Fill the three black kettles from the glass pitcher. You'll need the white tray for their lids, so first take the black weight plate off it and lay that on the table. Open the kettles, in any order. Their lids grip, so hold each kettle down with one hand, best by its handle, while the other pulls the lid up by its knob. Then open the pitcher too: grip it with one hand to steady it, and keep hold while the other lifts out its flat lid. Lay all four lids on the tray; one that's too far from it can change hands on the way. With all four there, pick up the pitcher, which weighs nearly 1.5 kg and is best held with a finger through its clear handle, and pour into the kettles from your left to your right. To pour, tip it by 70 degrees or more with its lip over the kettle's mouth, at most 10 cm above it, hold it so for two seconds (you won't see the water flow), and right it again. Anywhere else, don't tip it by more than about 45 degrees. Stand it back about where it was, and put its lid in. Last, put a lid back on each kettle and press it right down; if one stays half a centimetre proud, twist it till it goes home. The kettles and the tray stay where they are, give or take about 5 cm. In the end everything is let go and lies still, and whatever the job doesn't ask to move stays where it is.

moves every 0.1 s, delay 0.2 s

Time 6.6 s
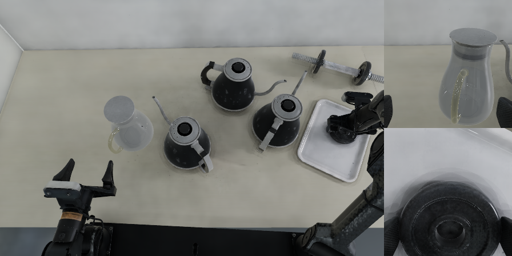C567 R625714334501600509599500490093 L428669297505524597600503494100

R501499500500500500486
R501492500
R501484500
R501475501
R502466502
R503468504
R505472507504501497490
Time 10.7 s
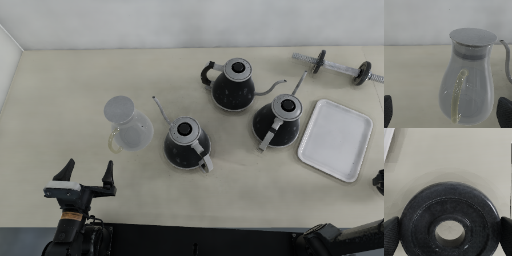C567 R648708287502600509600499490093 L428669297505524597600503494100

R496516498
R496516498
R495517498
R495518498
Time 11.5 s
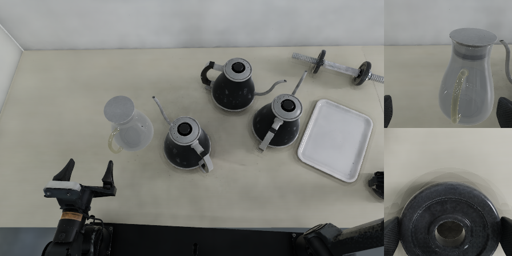C567 R648713287502600509600499490093 L428669297505524597600503494100

R495510498
R495510498
R496508498
R497505499
R499502499
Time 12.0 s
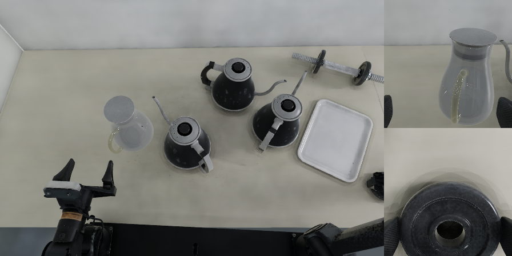C567 R647714287501600509600500490093 L428669297505524597600503494100

hold
hold
R500500500500500500514 L502498502499501500500
R500500500500500500507 L505495504498502500500
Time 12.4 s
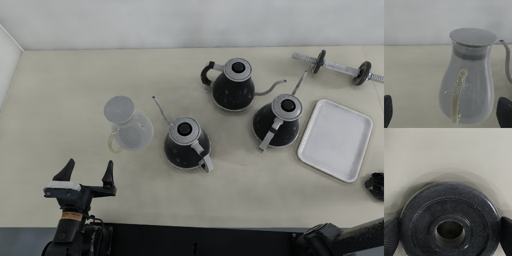C567 R647715286501600509600500490093 L428669297505524597600503494100

R500500500500500500505 L511489510496505499500
R499499500 L517481515495508499500
R499495499 L523474522494511498500
R499490499 L526472526493512497500
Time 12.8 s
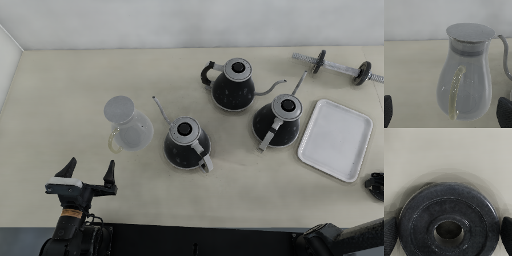C567 R647715287501600509599500490098 L432668300511532594599502488100

R499490499 L521478523494509497500
R499484499 L524482523496510497495
R498477498 L529486525497512497495
R497472497 L534486528497513496500
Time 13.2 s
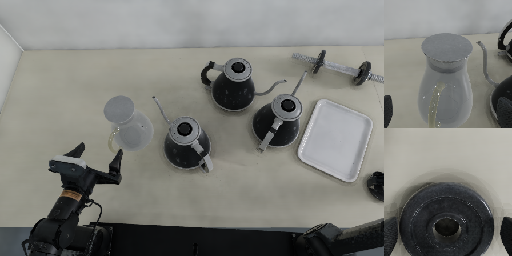C567 R648712287503599510599498490098 L438662306520539590598500478098

R497480497 L524488521499509496500
R493480498499499502500 L527490517501508496486
R489477500500498502500 L533493516502509497487
R487471502501497502500 L540494518502509497494
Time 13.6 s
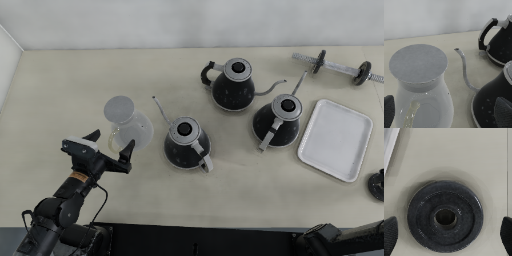C567 R647703287503599511600498490098 L450660312533541585594496465085

R489477502501497502500 L529493515502506497500
R481480509502496503500 L531493512502504497487
R472481515503495503500 L535495511502503498487
R464479520504493503500 L542496511502503499494
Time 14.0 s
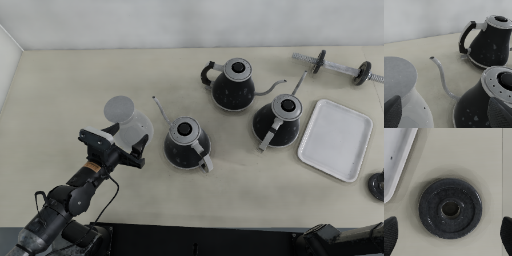C567 R646696288503599513600498492098 L459659315541540582590494457076

R469486515503495504500 L530496510
R466489514503495505487 L528498509501499499489
R463489515503496505487 L532500508501501499489
R458487518503495504493 L541498507503502499494
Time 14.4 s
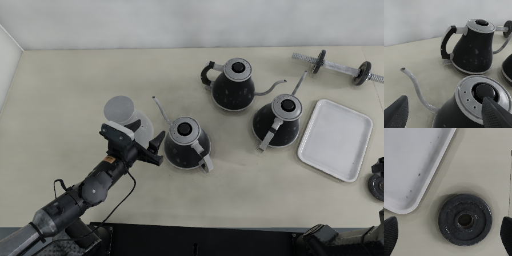C567 R638689295502598519600498498093 L471660318545540580588494453065

R466490514502496504500 L532497506503502499500
R466491514501497505484 L532498505503501499490
R463490515502496505484 L536500504502501498490
R458488518503496504492 L543500504503502498495
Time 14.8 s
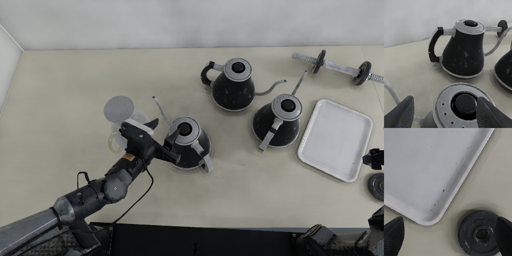C567 R629684301501597524600499503079 L482660319547538579587495450055

R466492513502497504500 L532499503
R466492513501497504484 L532500503
R464491514502496504484 L536501502503501499500
R459489517502495504491 L542503502503501499500
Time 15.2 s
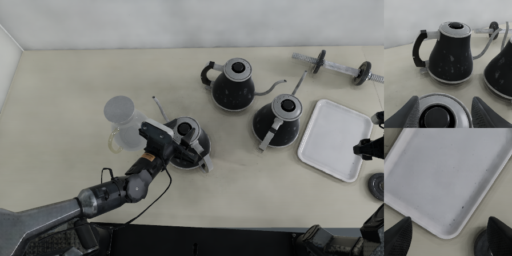C567 R620680307499596529600499507064 L494661319550537579585496448050

R467492512501497504500 L532503501
R467491512501497504485 L532504500
R465489514502497503485 L535505500502499497500
R460486517504495503493 L540507500502499497500
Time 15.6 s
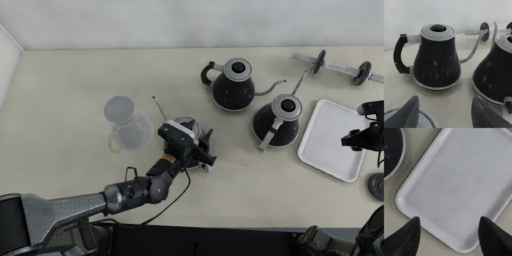C567 R610676313496595532599501512049 L506663319551535578584498446050

R469488514503497503500 L530505500502499498500
R470487515503497502500 L531505499502500498500
R468486517504497502500 L534506499502499498500
R463484520505496502500 L540508498502499498500
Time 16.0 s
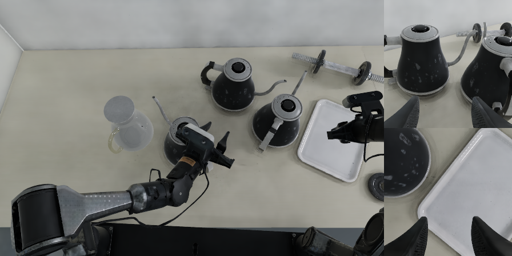C567 R599672318492593535599502517042 L517666318552533579584499445050

R472487516504497501500 L530506499
R472486517504497501500 L530506499502499499500
R469485518505497501500 L533507499
R465483521506496500500 L540509497503499499500
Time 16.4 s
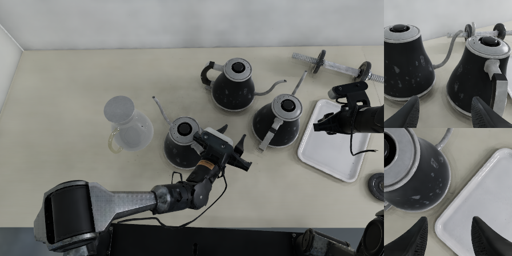C567 R588668325488591539597503522042 L530670317553531579583498445050

R473487516505497500500 L530507497
R476488515505497500500 L527507498
R478489514504498500500 L525506499502499499500
R478489514504498499500 L525506499
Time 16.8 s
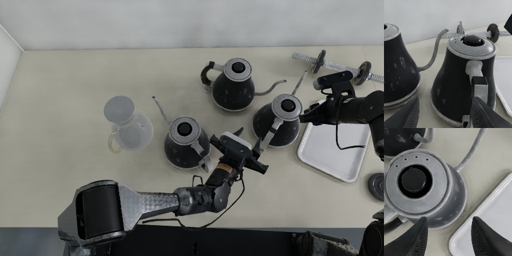C567 R578663330486589544596502526042 L541673316553530579583499445050

R481491512503498499500 L521506498
R485494511 L517505499502499500500
R488497509501499500500 L513503499
R490499508501499500500 L511502500
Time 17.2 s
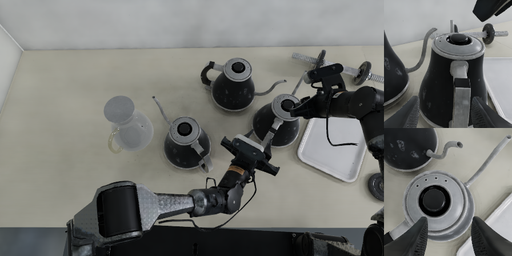C567 R572660333485587547596501529042 L547675315553529580583499445050

R491500507 L510501499
R492500507501499499500 L509502499
R492500507 L509502499
R492500508 L508502499502500499500
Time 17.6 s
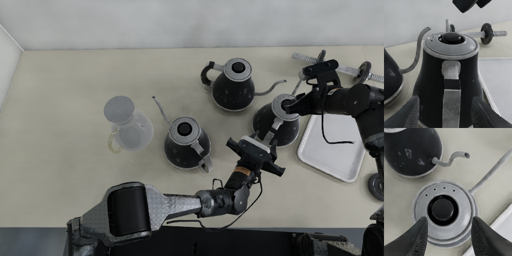C567 R569658335484586549595501530042 L551677315553528580583500445050

R494501507500499499500 L506501500
R497502505 L504500500
R499503504 L504497499
R499503503 L503496499
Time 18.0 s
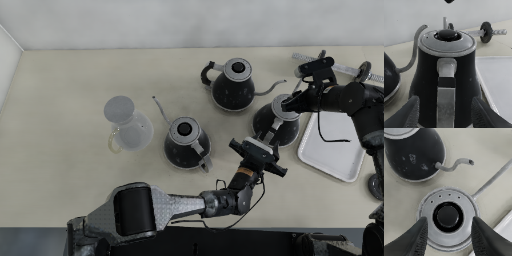C567 R568658336484586549595500530042 L552678315553528580583501445050

R499503503 L503496499
R499503503 L503496499
R499503503 L502497499
R500502502 L501498499
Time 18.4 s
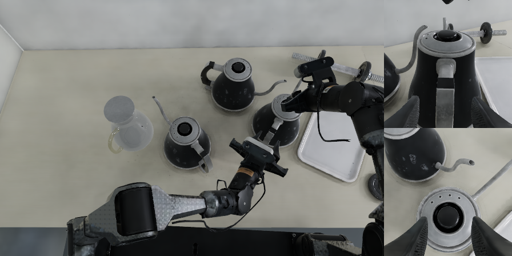C567 R567658336484586549595500531042 L552677315553527580583501445050

hold
hold
hold
hold
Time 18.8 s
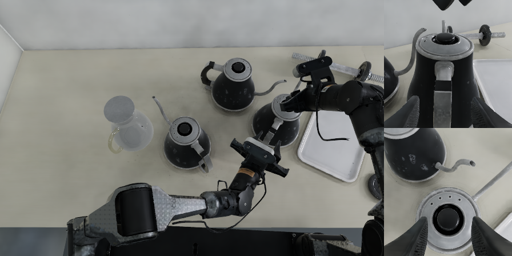C567 R567659337484586549595500531042 L553677315553527580583500445050

R499504501 L503501504
R499508502 L505501509
R498518504 L510502519499499500500
R497527504 L513504527
R497531503 L512505528
R497529502 L509508524
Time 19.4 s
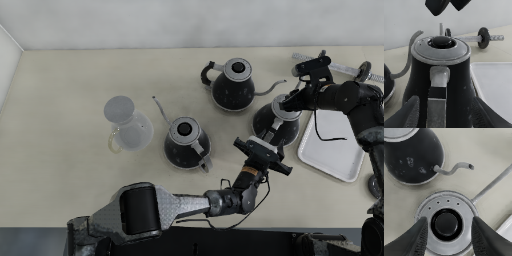C567 R567662339485585550595499530042 L557676319553525581584499445050

R497523502 L507508518
R497518501 L506507514
R497516500 L503506509
R497515499 L500505506
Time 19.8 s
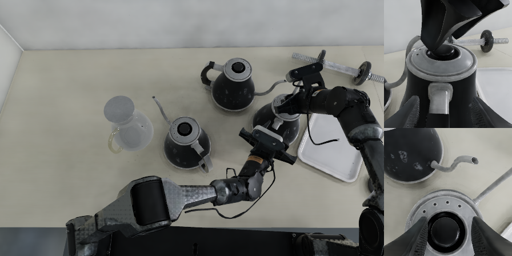C567 R567669340486586550595499530042 L560678325553525581584500445050

R497511498 L498505504
R498508497 L498504503
R498505497 L498504503
R498505496 L499502502
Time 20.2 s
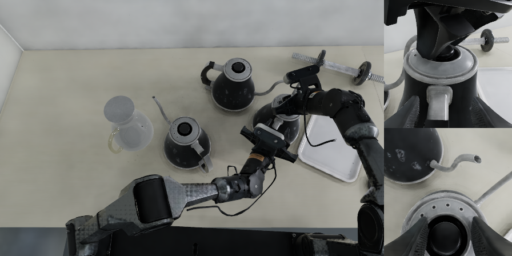C567 R567671341486585550595498530042 L560679326553526581584500445050

R498505496
R498505496
R499505496
R499505496
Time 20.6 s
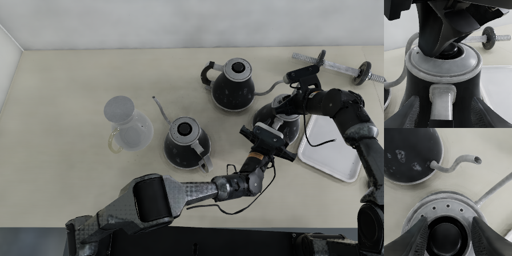C567 R566671341485585550595499530042 L560679326553527580584499445050

R499504496499500501460 L500500500501500500460
R500504496499500501460 L500500500501500500460
R501505496498500500473 L500500500500500500465
R501508493496499500489 L500499499501500500482
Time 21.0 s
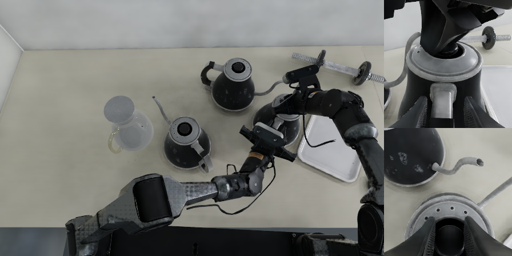C567 R566670342484583553595499530005 L560679326553527580584500445019

R501508493496500500500 L500499499501500500482
R501507493496500500500 L500499500500500499482
R501507494496500500500
R501505494496500500500 L500502500
R500502494497500500500 L500503500
R500498494497500500500 L500503500
R500495495497500500500 L500503500
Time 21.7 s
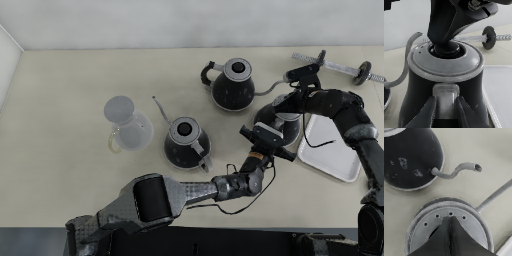C567 R566670342484583553595499530000 L560679326553527580584500445019

R500492495497499500500 L500503500
R499488495 L499503500
R500482497 L499503500
R500477499 L499503501
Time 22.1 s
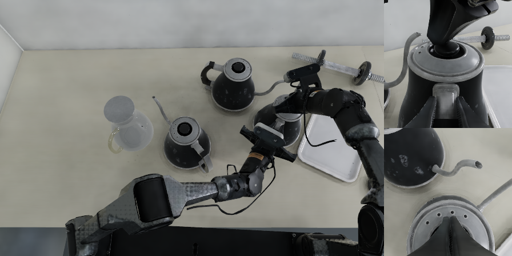C567 R566670341484585550595500531000 L561679326553527580583500445019

R501476501 L499502501
R501472506504501500500 L499502501
R501470511507501500500 L499502501
R501467514509502500500 L499502500
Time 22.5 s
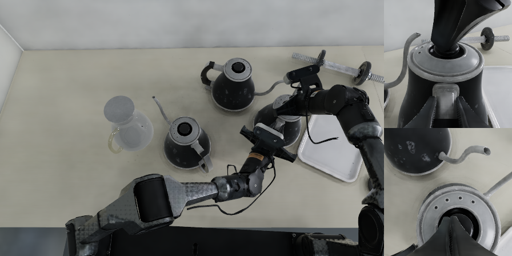C567 R565669337483589542595503532000 L561679326553526580583499445019

R502465517511502500500 L499502500
R502464517511502500500 L499502500
R501463517511501499500
R501465517511501499500
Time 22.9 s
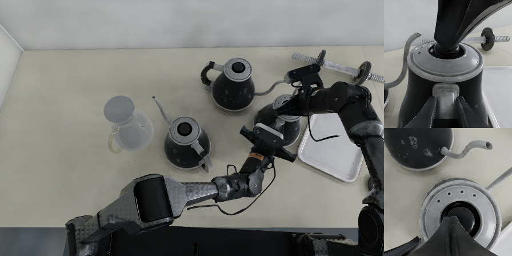C567 R565668336483590540595504532000 L561679326553526580583499445019

R501468516512501500500
R500471516512501500500
R500472516512501500500
R500472516511502500500
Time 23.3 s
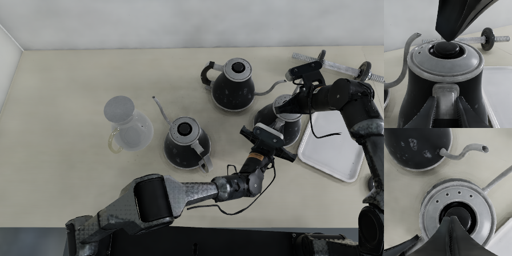C567 R566666336484590540595503532000 L561679326553526580583499445019

R500472516511502500500
R500476515510501500500
R500484511508501500500
R500492506504500500500
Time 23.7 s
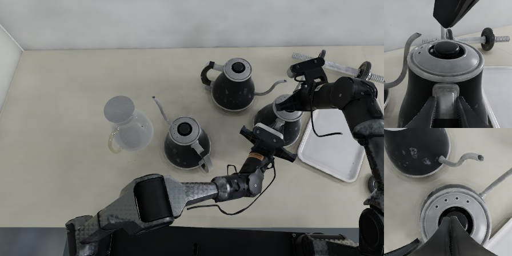C567 R566661339484588545595501531000 L560679326553526580583499445019

R500497503
hold
hold
hold
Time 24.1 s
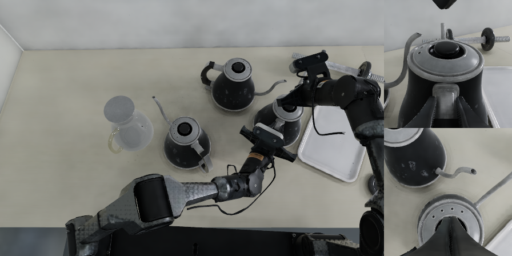C567 R566659340484586549595500531000 L560679326553526580584499445019

hold
R500501500500500500540
R500501500500500500540
R500500500500500500530
R500500500500500500510
R500499498
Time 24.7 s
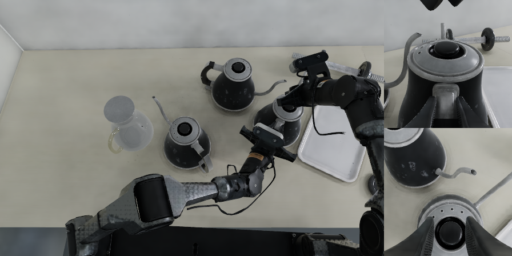C567 R566659340484586549595500531039 L560679326553526580584499445019

R501497496
R502498493
R503499490
R504502488
R504504490
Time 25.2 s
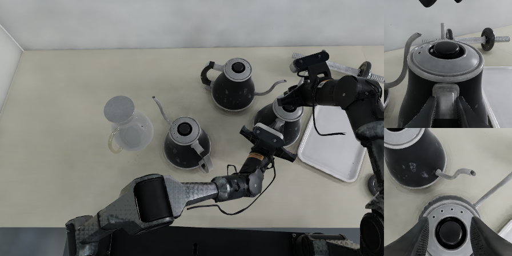C567 R566658340484585550595499531040 L560679326553526580584499445019

R502504493
R501503495
R501503496
R501503496
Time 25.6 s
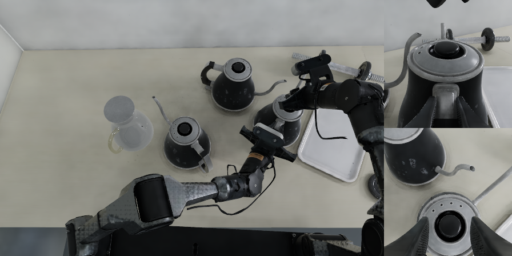C567 R567658338485585550595499531040 L560679326553526580584499445019

R501503496
R500502497
R500501498
R500501498
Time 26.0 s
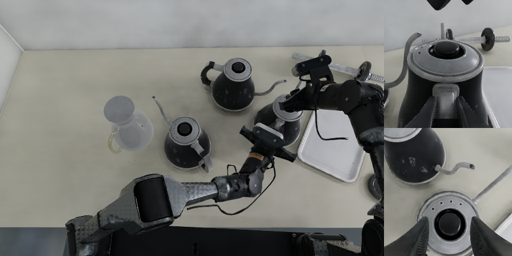C567 R567658337485586550595499531040 L560679326553526580584499445019

hold
hold
hold
hold
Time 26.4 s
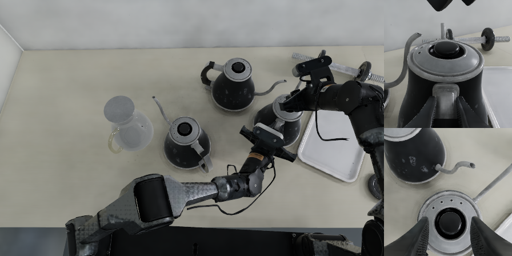C567 R567658337484586549595500531040 L560679326553526580584499445019

R500505500
R500509501
R500518503
R500524507
R500526509
R500526510
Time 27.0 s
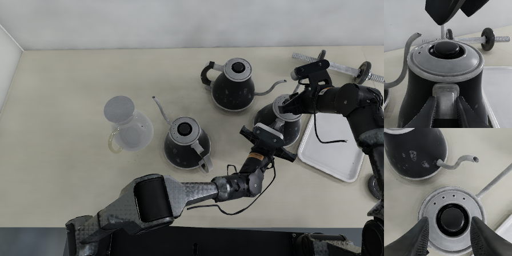C567 R567663336484586548595500531040 L560679326553526580584499445019

R499521510
R499518509
R498515508
R498514507
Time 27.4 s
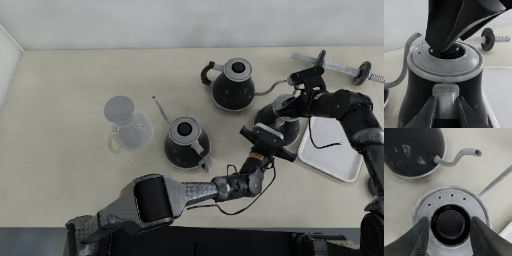C567 R567670338484586549595500531040 L560679326553526580584499445019

R498510506
R499507506
R498506504
R498506503
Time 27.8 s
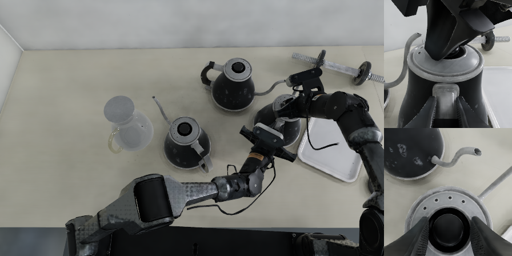C567 R567671339484585550595500530040 L560679326553526580584499445019

R498506503
R498506503
R499506502
R499506501
